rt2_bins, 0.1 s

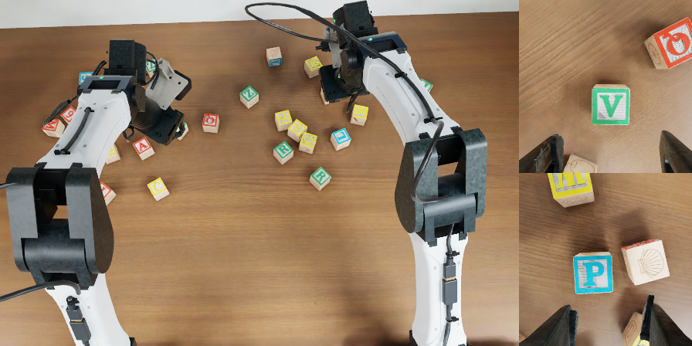R 534 -155 70, 32 5 -95, 19 -98 1, 39. L 466 195 71, 28 -17 -94, -57 -82 -2, 56. Camera 32 18 912, 36 0 -93, -3 -100 -1

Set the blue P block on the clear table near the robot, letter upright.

0 128 128 128 128 128 128 151 128 128 128 128 127 128 107
